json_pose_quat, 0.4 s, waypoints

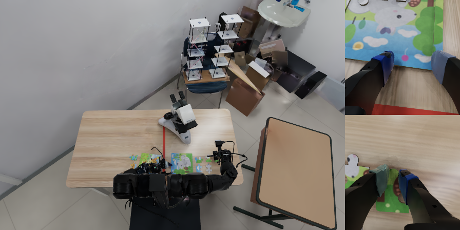R 285 -367 31, 34 4 -94, 12 -99 0, 12. L 191 -51 16, 10 -88 -47, -99 -12 0, 40. Camera -155 -47 1329, 51 -1 -86, 0 -100 1
{"right": {"position": [0.285, -0.367, 0.031], "rotation": [0.009, -0.983, -0.061, -0.174], "gripper": 0.012}, "left": {"position": [0.191, -0.051, 0.016], "rotation": [0.341, 0.641, -0.570, 0.385], "gripper": 0.040}}

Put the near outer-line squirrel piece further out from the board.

{"right": {"position": [0.290, -0.377, 0.022], "rotation": [0.002, -0.985, -0.017, -0.174], "gripper": 0.005}, "left": {"position": [0.181, -0.033, -0.005], "rotation": [0.314, 0.654, -0.593, 0.349]}}
